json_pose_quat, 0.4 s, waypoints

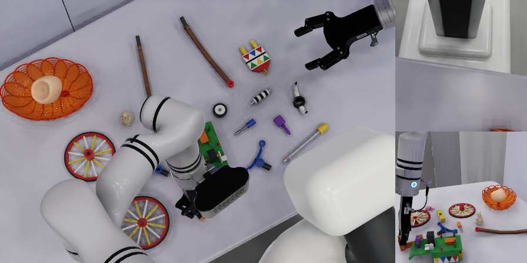R 351 -224 172, 27 83 -48, 95 -32 -2, 64. L 223 80 34, -26 -2 -97, -8 100 0, 21. Camera 14 224 1205, 28 -17 -94, -53 -85 0
{"right": {"position": [0.351, -0.224, 0.172], "rotation": [0.302, -0.701, -0.499, -0.410], "gripper": 0.064}, "left": {"position": [0.223, 0.080, 0.034], "rotation": [0.132, 0.041, -0.990, 0.006], "gripper": 0.021}}

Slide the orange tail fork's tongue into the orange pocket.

{"left": {"position": [0.223, 0.080, 0.060], "rotation": [0.132, 0.042, -0.990, 0.005], "gripper": 0.000}}
